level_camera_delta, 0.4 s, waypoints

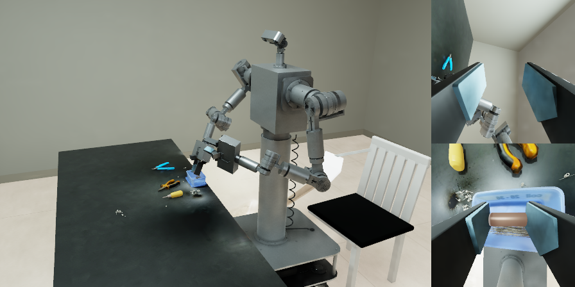R -99 794 1771, -32 90 -30, -35 18 92, 39. L -33 587 1590, -82 -21 53, 4 -95 -31, 43. Camera 854, 0 34 94, 100 0 0

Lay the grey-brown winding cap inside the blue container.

R499507500501499501461 L500500500498500500499
